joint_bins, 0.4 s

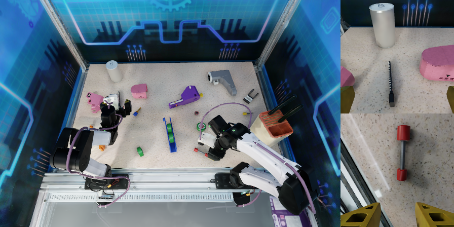R joints 34 58 37 -62 -9 -31, 121 -193 77, 2 21 -98, 91 -41 -7, 33. L joints -8 86 20 49 -11 -4, 383 281 114, 95 6 -30, 6 -100 0, 93. Camera -164 -8 951, 49 1 -87, 0 -100 -2

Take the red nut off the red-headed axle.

135 125 102 161 128 136 88 128 128 128 128 128 128 255
